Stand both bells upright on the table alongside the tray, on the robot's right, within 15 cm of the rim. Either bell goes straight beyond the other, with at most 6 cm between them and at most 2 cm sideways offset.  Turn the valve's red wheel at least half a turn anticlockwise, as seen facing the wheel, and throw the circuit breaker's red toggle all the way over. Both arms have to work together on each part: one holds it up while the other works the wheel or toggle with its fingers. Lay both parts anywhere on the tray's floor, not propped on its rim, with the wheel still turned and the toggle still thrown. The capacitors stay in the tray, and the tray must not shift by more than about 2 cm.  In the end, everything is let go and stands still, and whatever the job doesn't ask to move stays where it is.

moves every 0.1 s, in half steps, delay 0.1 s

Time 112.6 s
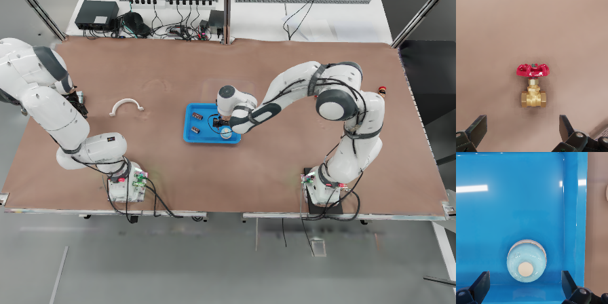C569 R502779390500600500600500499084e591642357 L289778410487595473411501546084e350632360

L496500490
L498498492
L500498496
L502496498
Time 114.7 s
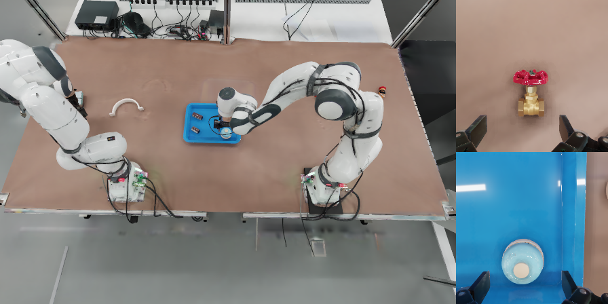C569 R503783389502600499600498499084e590643358 L287782407486595473410500544084e348633362

R486546508 L484544502
R484542510 L484540504
R482534508 L486532504
R482534508 L486532504
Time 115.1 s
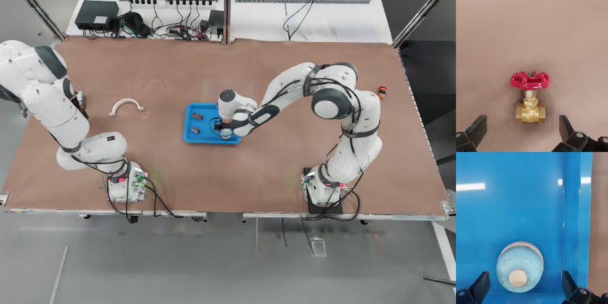C569 R504786390501600498600499499084e589645360 L286786406486595473410500544084e347635364

R482534508 L486532504
R480536508 L486534504
R480538508 L486536502
R480534508 L486532504
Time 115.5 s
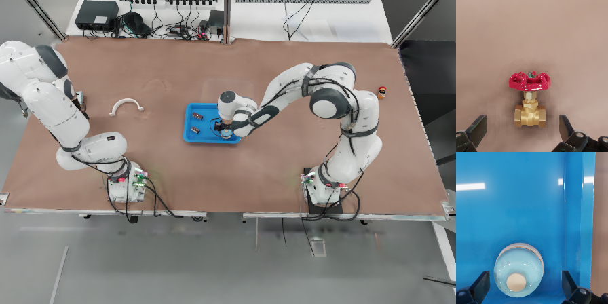C569 R504789389501600498600499499084e588646361 L286788406486595473410500545084e346636366

R480530508 L486526504
R480524510 L488520506
R480520510 L488516508
R478518510 L488516508
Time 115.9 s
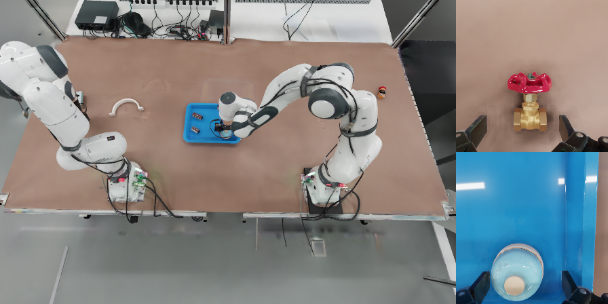C569 R504790389501600498600499499084e587647361 L286790406486595473410500545084e346636367

R478518510 L488516508
R480518510 L488514508
R484516506 L490512508
R490510504 L494508508
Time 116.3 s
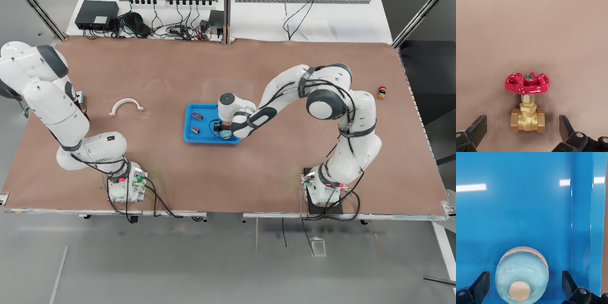C569 R502792390501600499600499499084e586648361 L284791406486595473411499545084e345637368

R496504504 L498504506
hold
R504494502 L504498500
R504494500 L504496500
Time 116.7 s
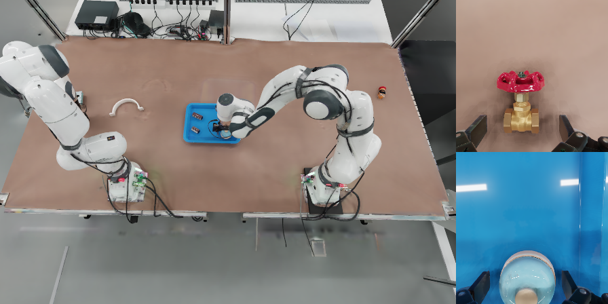C569 R501793391500600499600500499084e585650362 L284792407486595473411500545084e344638370

R506494498 L504496500
R506494498 L504496498
R506494498 L504496498
R506494498 L504496498
R506494498 L504496498
R506494498 L504496498
R506494498500500500460 L504496498500500500460
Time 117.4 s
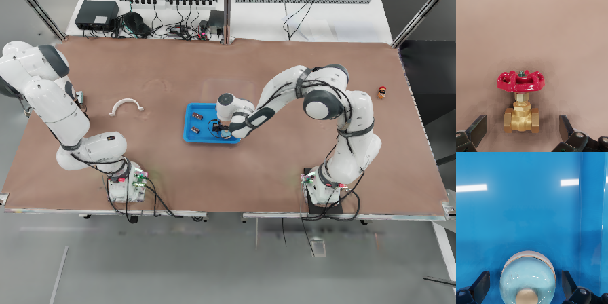C569 R501793391500600499600500499084e585650362 L284792407486595473411500545084e344638370

R506494498500500500460 L504496498500500500460
R506496498500500500460 L504496498500500500460
R506498496500500500460 L504496498500500500460
R506500496500500500460 L504496498500500500460
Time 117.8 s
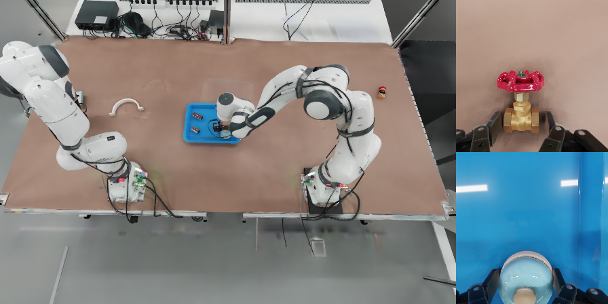C569 R501792391500600500600500499065e585649362 L284792407486595473411500545041e344638369

R504500498500500500460 L504500498500500500460
R502500500500500500460 L504500496498500500461
L504500498500500500461
L504500498500500500461
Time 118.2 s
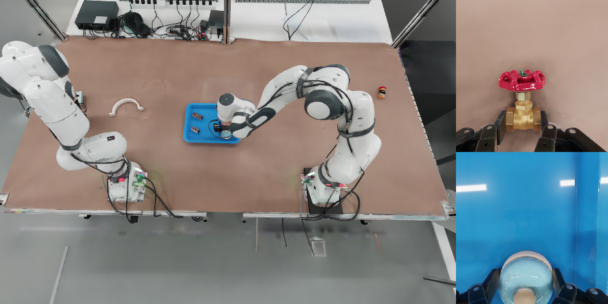C569 R502792391501600500600499499065e585649361 L284792407487595473410500545040e345638369

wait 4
R498480500 L502478500
R498462500 L500458502
R500430498 L498424502
R504408498 L496396500
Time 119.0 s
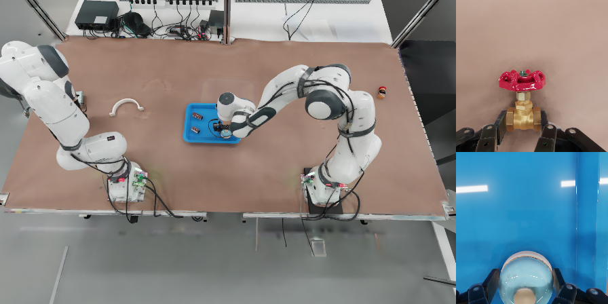C569 R501789391499600501600501499065e587647360 L285789407487595473410500544040e346636366

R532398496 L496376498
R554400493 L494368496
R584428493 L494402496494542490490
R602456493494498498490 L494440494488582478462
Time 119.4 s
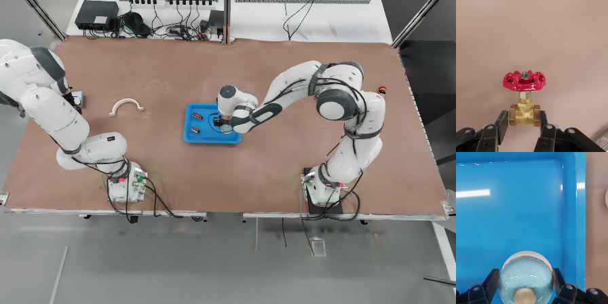C569 R504775393499600502600501498065e594640356 L285772408488596473412502547031e350630357

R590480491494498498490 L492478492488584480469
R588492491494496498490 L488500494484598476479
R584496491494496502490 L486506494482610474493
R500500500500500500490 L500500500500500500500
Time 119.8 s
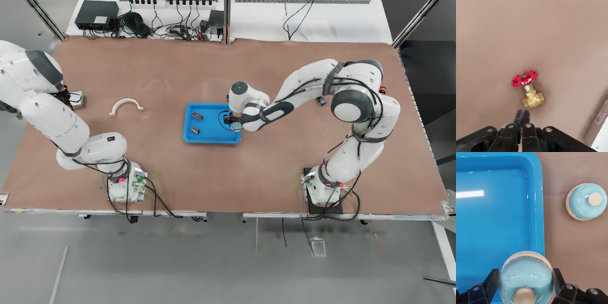C569 R519773393502600502600498497065e600634352 L287769407488596474447516583000e352628352

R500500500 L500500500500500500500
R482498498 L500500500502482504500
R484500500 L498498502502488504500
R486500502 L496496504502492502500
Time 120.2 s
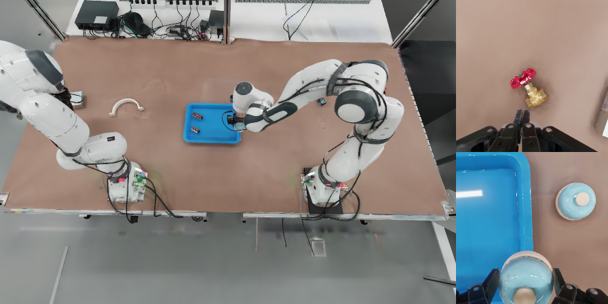C569 R521773393502600502600498497065e602633350 L288769406489596474449517584000e352628352

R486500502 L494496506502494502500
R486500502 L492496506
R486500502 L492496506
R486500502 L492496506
